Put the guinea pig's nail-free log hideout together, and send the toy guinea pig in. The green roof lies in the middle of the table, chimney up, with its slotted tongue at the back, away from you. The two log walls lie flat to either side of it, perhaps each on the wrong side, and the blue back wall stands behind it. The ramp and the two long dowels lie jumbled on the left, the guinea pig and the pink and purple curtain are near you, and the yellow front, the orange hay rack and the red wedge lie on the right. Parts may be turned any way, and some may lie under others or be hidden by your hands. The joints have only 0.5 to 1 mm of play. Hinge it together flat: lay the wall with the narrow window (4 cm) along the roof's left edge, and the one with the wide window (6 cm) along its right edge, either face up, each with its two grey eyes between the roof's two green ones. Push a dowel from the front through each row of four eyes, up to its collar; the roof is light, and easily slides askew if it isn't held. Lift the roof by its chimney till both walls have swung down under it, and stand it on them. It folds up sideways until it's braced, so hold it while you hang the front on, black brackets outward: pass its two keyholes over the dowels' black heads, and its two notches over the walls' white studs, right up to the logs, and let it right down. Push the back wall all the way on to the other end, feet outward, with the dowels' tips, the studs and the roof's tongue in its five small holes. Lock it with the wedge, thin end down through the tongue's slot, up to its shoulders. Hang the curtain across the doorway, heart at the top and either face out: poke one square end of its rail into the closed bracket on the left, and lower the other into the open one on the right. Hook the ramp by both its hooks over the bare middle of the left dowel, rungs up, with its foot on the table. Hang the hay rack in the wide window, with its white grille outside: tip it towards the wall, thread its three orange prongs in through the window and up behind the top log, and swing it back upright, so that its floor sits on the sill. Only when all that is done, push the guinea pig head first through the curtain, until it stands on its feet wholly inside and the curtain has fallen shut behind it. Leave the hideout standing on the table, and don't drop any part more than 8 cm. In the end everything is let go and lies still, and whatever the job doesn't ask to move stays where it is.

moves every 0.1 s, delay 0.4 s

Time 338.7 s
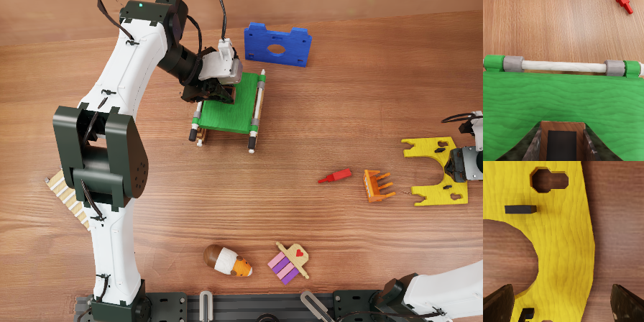C570 R617688313500599516600499503067 L494664346566575490485500401026

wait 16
R501502501 L500501499
R501504502 L500503499
R501508503 L501504498
R500512503 L500505498
R499514502 L500507497
R498513502 L500508497
R498512503 L500508497
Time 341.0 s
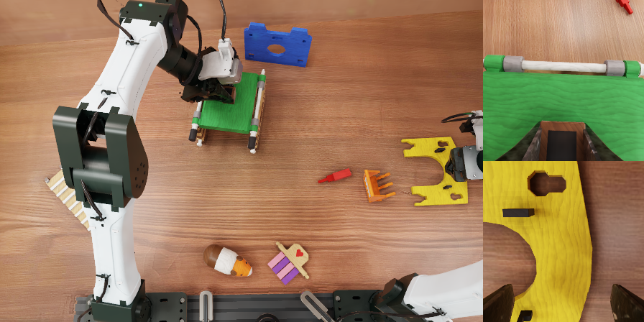C570 R618688313501599517600499503067 L494664346566575490485501401026

R498511503 L500508497
R498512502 L500508497
R498510502 L500508497
R497507501 L500508497
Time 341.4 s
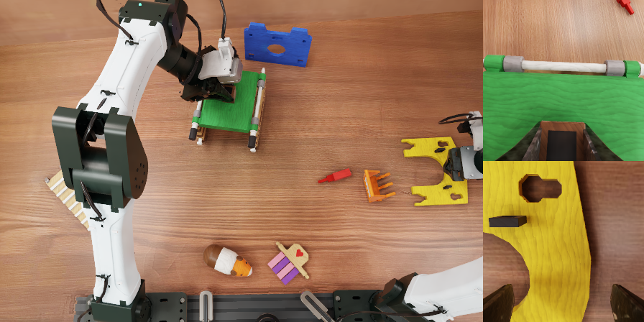C570 R618691314501598517600498503067 L494663347566575491485502401026

R497505500 L500506497
R498504500 L500504499
R498504500 L501503499
R498503500 L501503500
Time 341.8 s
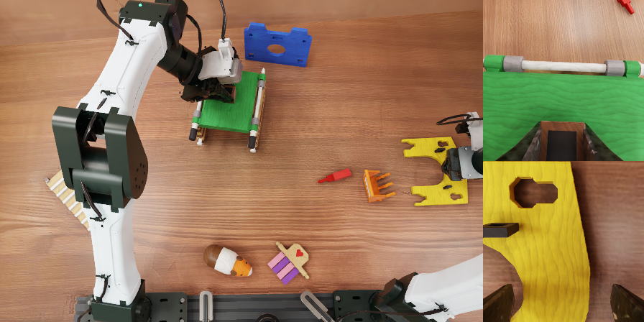C570 R619693315501599517600499503067 L494664346566575491485501401026

R498503500 L501503499
R498502500 L500502500
R498501501 L500502500
hold
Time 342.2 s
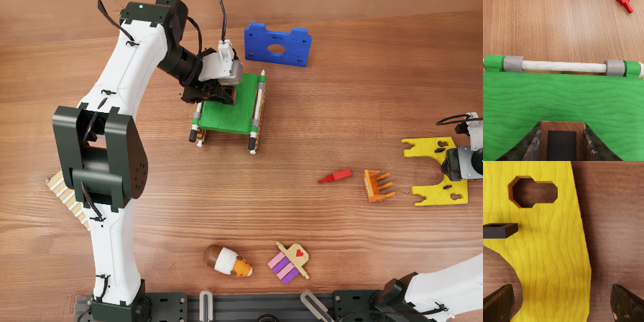C570 R619694315501599517600499503067 L493665346566575490485501401026

hold
hold
hold
hold
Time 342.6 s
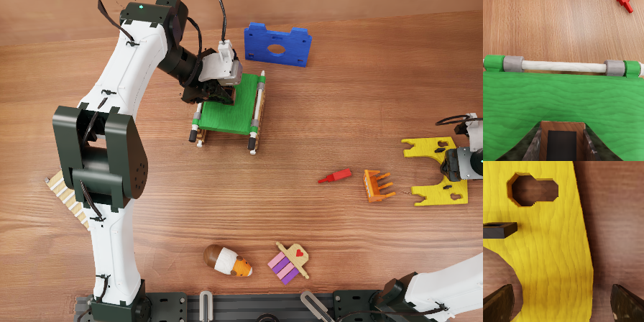C570 R619694315500599516600499502067 L493665346566575490485501401026

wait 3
R501500500501500500460
R500500500501500500460
R500500499500500500460
R500500499500500501460
R500500499500500500460
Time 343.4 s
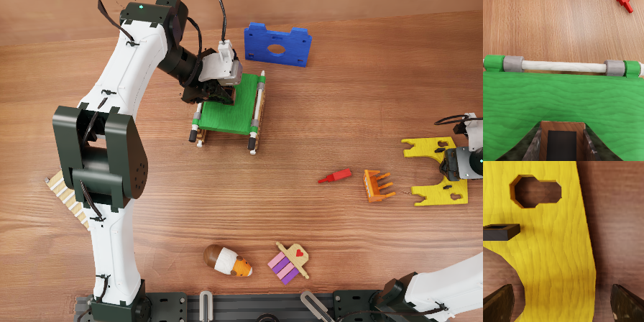C570 R618695315500599516600499503056 L493665346566575490485501401026

R500500499500500500460
hold
hold
L500502500
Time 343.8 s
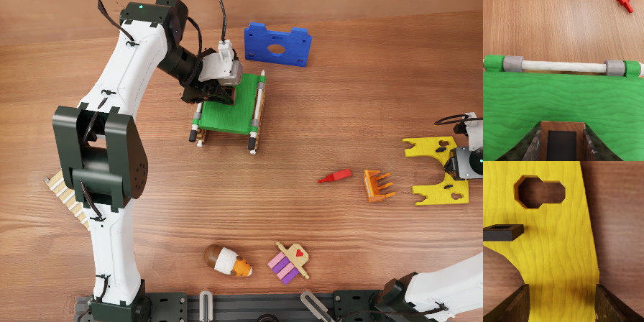C570 R618695315500599517600499503044 L493665346566575490485501401026

hold
hold
hold
R504487502502500499490
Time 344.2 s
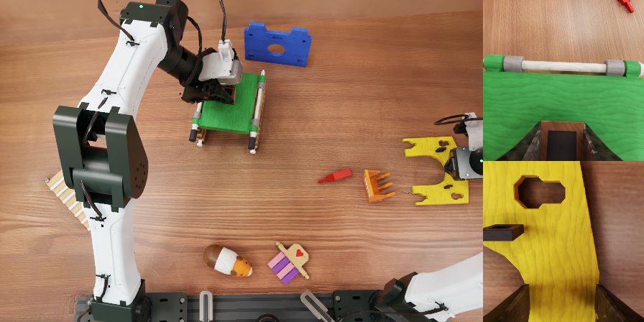C570 R618695315500599517600499503044 L493665346566575490485501401026

R508475506504500497490
R505473503502500498490
R503471502501500499490
R506473507503500498490
R510475512506500496490
R511478513507500496490
R510479512506500496490
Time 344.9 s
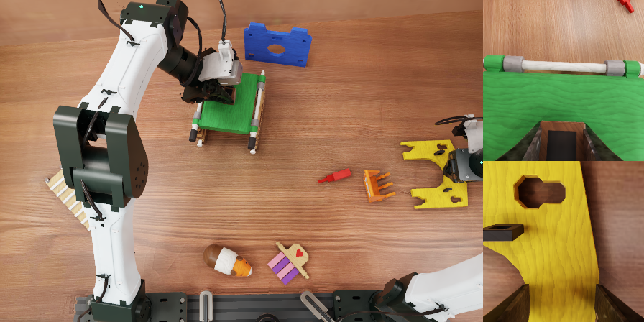C570 R616694313497599513600502503044 L493665346566575490485501401026

R510479513506500496490
R509479513506500496490
R508482511506500496490
R504490505503500498490
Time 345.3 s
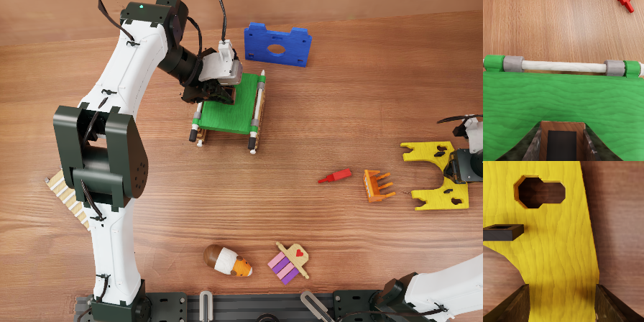C570 R616692312496599511600503503044 L493665346566575490485501401026

R501497502
hold
hold
hold
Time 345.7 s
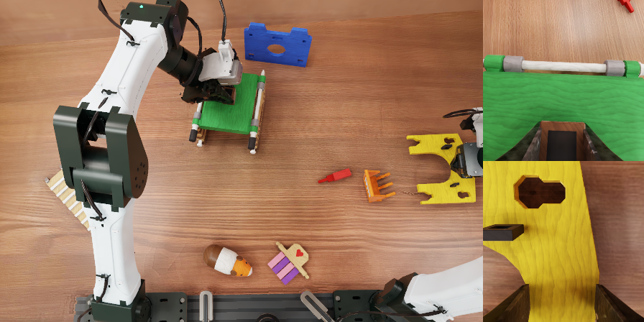C570 R618688315500599516600500503044 L493665346566575490485501401026

hold
R491497494498499500490
R482492489497498500490
R470473486498496497490
R459458484499494495490
R453448486500493493490
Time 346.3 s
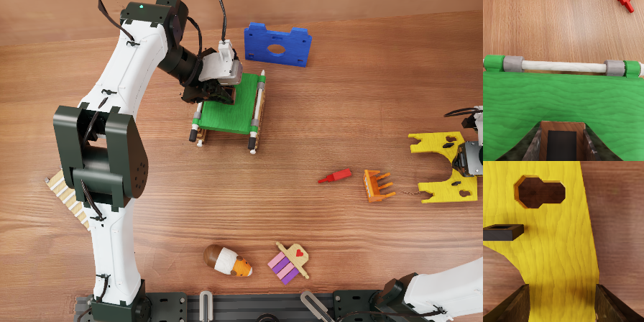C570 R619687315500599517600499503044 L493665346566575490485501401026

R455445488502493491490
R454450488502492489490
R454450490503491486490
R452454489504489484490
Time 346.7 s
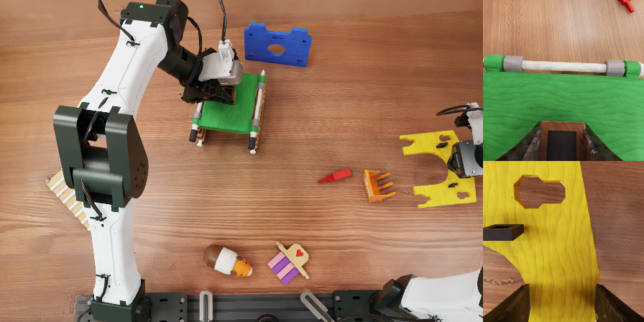C570 R609675311502599516599497510044 L493665346566575490485501401026

R451458488505487482490
R448465488507485478490
R447469490509483476490
R448484492510481472490
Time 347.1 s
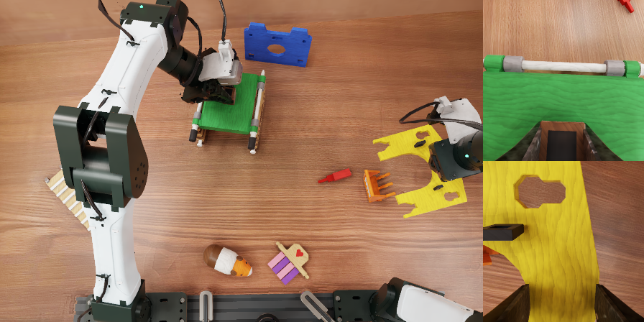C570 R589657307508598518596487526044 L493665346566575490485501401026

R450495495511481470490
R452502498516481470490
R453507501520481470490
R453511505525480472490
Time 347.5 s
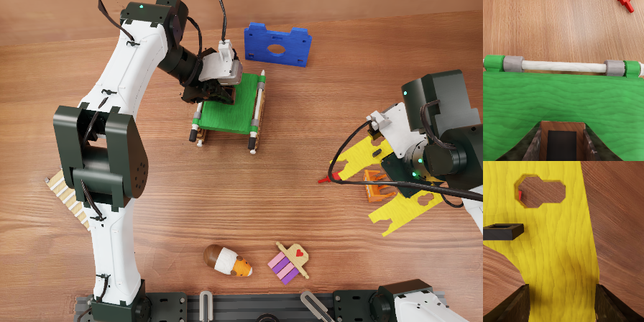C570 R567646302520594529579467551044 L494665346566575490485501401026

R451512509529479474490
R450515512531479476490
R448517513533479477490
R450519515531481479490
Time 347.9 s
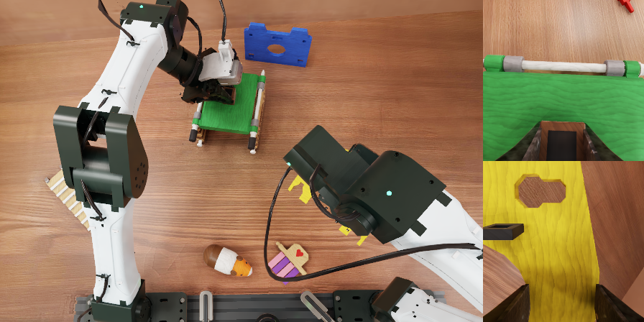C570 R544645299530581551548441565044 L493665346566575490485501401026

R453520515529482479490
R458517515525486481490
R462517513521488479490
R466519513517491480490
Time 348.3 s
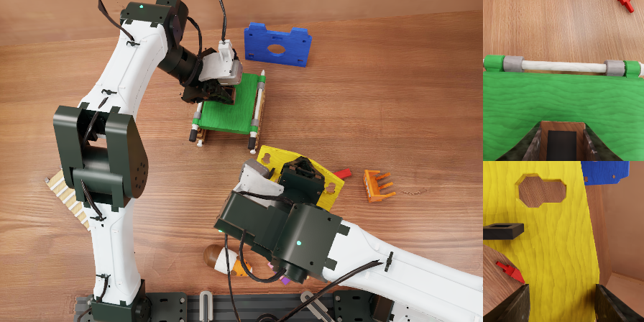C570 R524650301522560577526420554044 L493665346566575490485501401026

R469523512513493479490
R475528512509496478490
R478531513506497480490
R488528513504499484490
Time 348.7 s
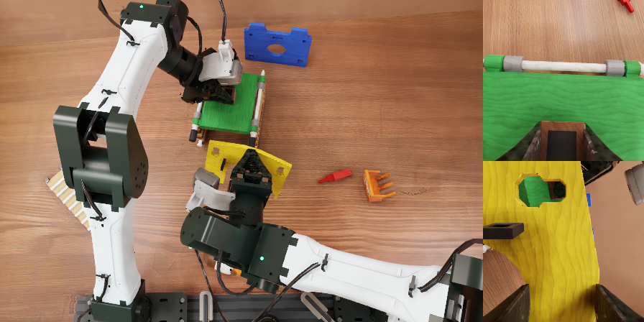C570 R499654309504531595521407529044 L493665346566575490485501401026

R493521514503500488490
R500510515502501493490
R503505516501501497490
R504503511
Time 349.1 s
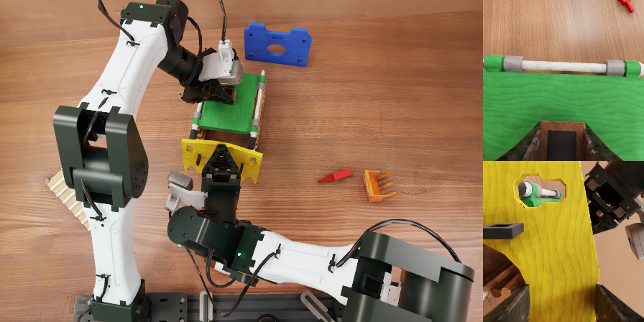C570 R487661313499519598510402519044 L494665346566575490485501401026

R502505506
R501506502
R502506502
R502505502
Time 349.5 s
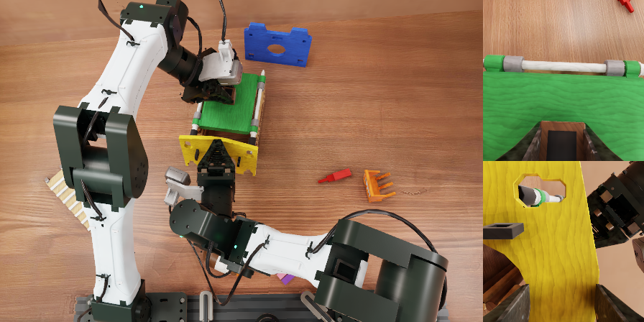C570 R486663317499517598505402517044 L494665346566575490485501401026

R502506502
R503506501
R503504501
R503501501
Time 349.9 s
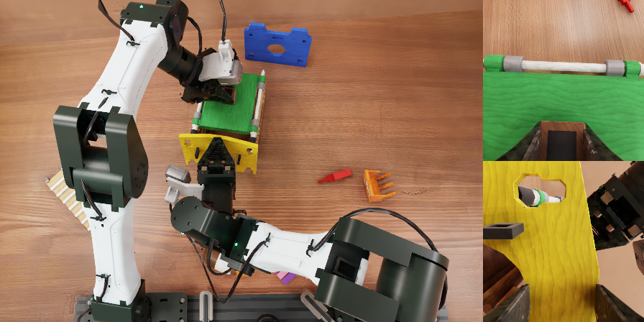C570 R486663318498517598505402517044 L494665346566575490485501401026

R503500500
R502500500
hold
hold
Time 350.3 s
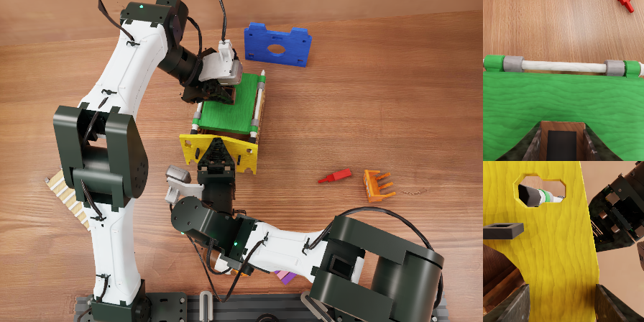C570 R486664318499518598504402518044 L494665346566575490485501401026

hold
hold
hold
R500501501
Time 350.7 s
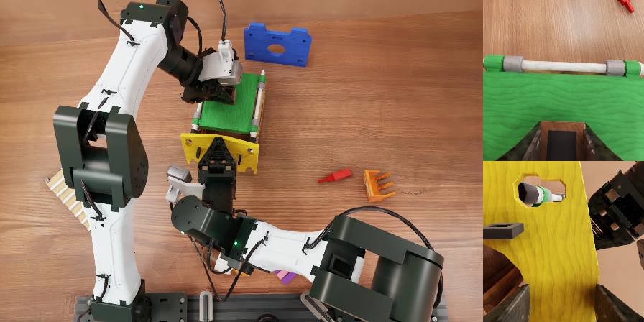C570 R486664318500517598504402517044 L494665346566575490485501401026

R500502502
R500504503500501499490
R500505503
R500503503500500499490
R500500503
R500500502500500499490
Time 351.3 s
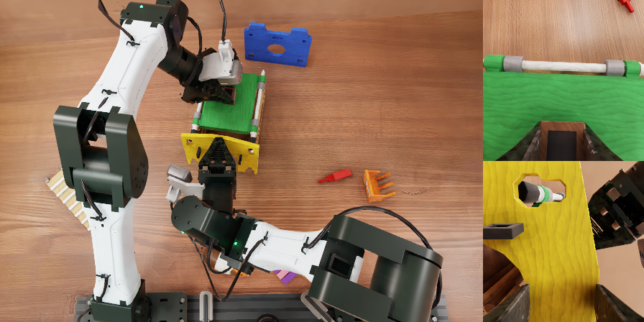C570 R487664319500517599504402517044 L494665346566575490485501401026

R499502501
R499502501
hold
hold
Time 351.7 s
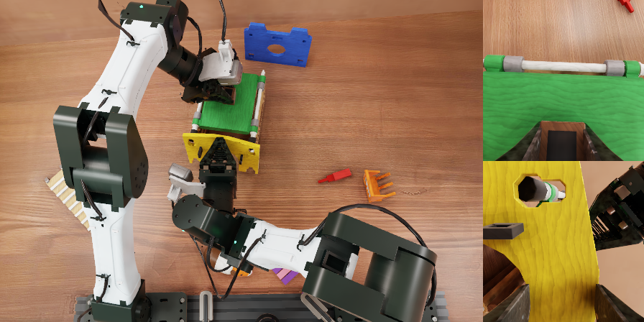C570 R487666319501517598504402517044 L494665346566575490485501401026

R499499501
R499499501
R499499501
R498499500
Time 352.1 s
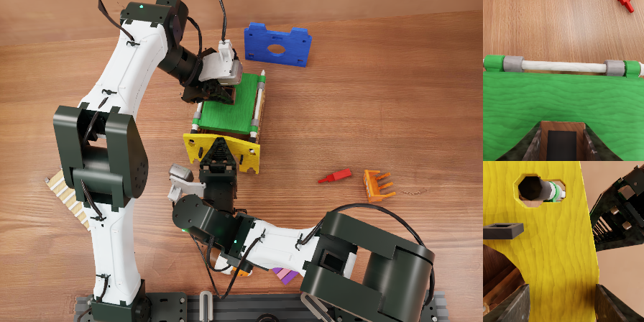C570 R487666319501517598503402517044 L494665346566575490485501401026

R498499500
hold
hold
hold
R501502499
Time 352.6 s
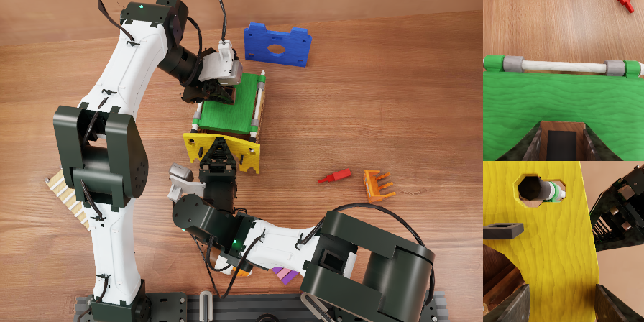C570 R487666320501517598502402517044 L494665346566575490485501401026

R502504499499499499490
R502504500
R501503500500498500490
R500502501
R500503501500498501490
R501504500
R502505499
R502505499
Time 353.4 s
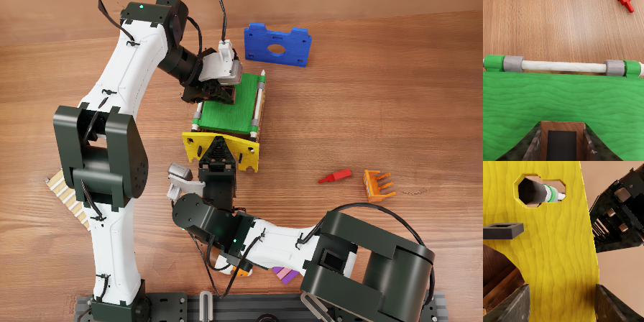C570 R487665320500517599504401517044 L494665346566575490485501401026

R502505499
R503505499
R503505499
R503505499
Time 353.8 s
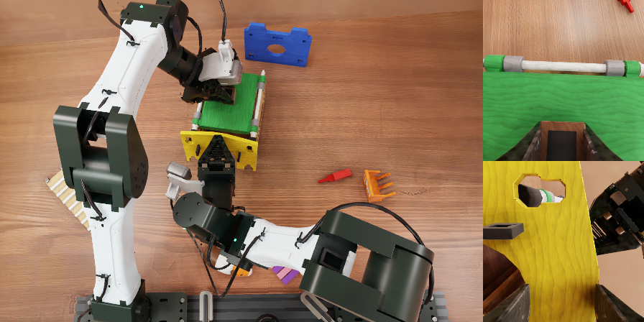C570 R486665320499516599505401516044 L494665346566575490485501401026

R503505499
R502503499
R502502499
hold
hold
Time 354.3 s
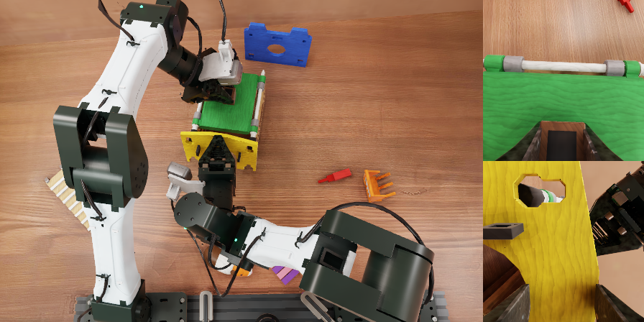C570 R486666320499517599505402517044 L494665346566575490485501401026

hold
hold
hold
R500500501
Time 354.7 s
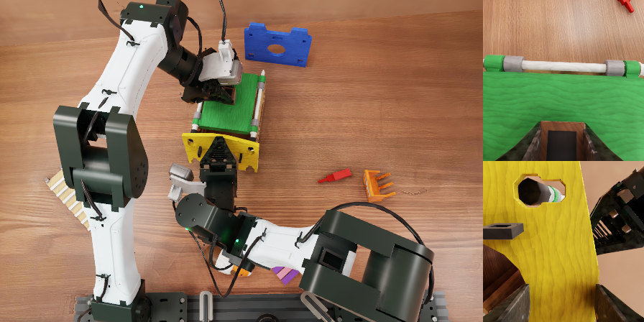C570 R487666320499517599504402517044 L494665346566575490485501401026

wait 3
R500501501
R500502501
R500502501
R500502501
R500502501
R500502501501500499490
R500502501
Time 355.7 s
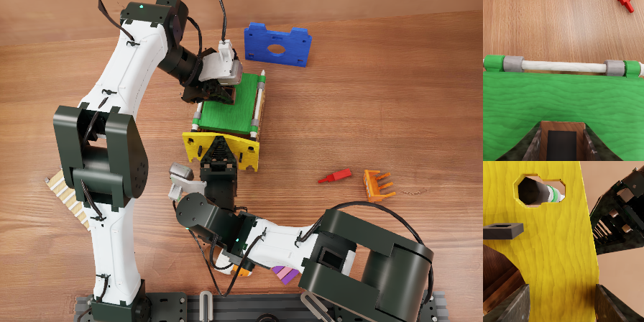C570 R487667320499517599504402517044 L494665346566575490485501401026

R501503501
R501502501501500499490
R501502501
hold
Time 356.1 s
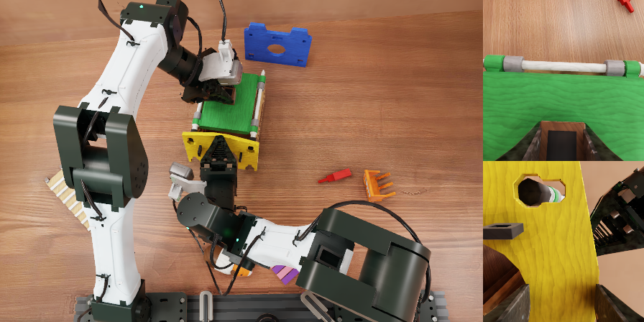C570 R487667321499516599504401516044 L494665346566575490485501401026

hold
hold
hold
R501501500501501500490
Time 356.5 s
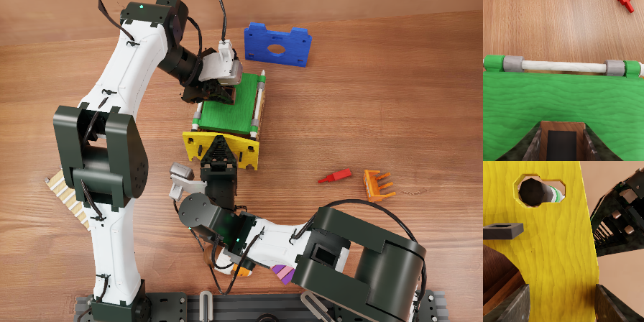C570 R487667321499515599504401515044 L494665346566575490485501401026

R501500501
R502500503503501499490
R501500504505500499490
R502500505506501497490
R502499505507501496490
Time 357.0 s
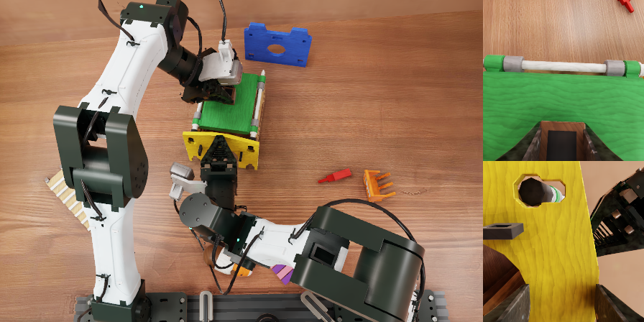C570 R487667321499515599504401515044 L494665346566575490485501401026

R501499506506500497490
R500498507506500497490
R499496509505500498490
R498495509504500498490
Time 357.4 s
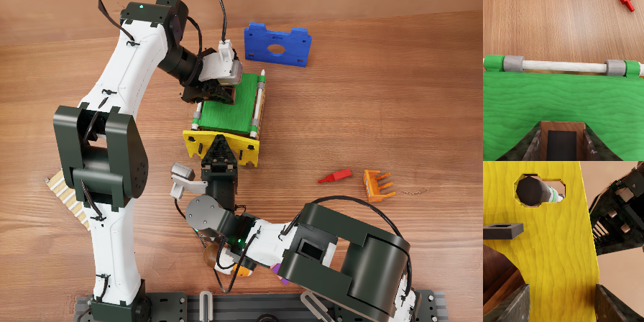C570 R487668322499509600505400509044 L493665346566575491485501401026

R498494508
R498495508
R499495509502500500490
R499496509
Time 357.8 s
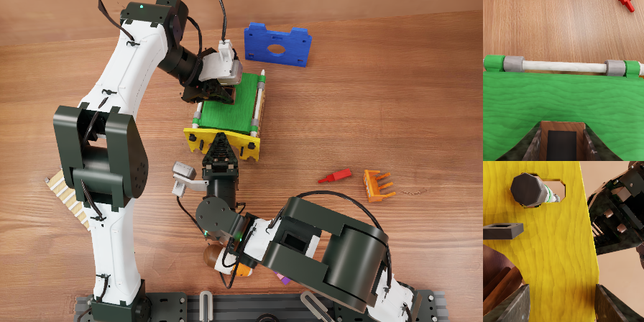C570 R487668324499502600503400502044 L494665347566575491485501401026

R499497508
R499497507
R500497507
R500497506
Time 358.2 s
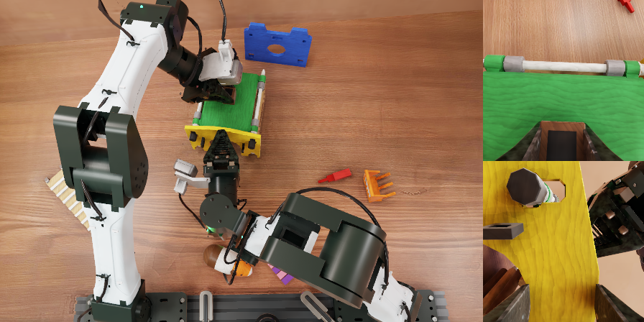C570 R488668325498501600502400501044 L494665347566575491485501401026

R500497506
R500497505
R500497505
R500497505
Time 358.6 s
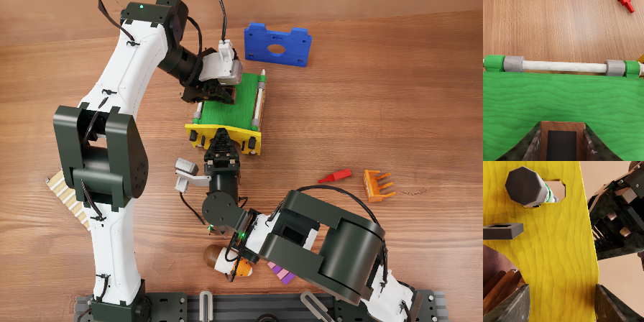C570 R488668326497501600501400501044 L494665347566575491485501401026

R500497505
R500497504
R500497502
R499498500
R498497500
